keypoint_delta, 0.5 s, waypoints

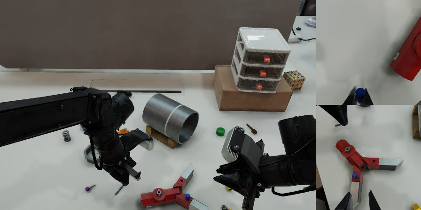R 138 476 337, -72 60 35, 43 0 90, 19. L -84 557 380, 22 98 -5, 67 -18 -72, 9. Camera 606, 0 63 77, 100 0 0

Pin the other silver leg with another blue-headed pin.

R500500500498500496502500504 L514499512605432495639431492
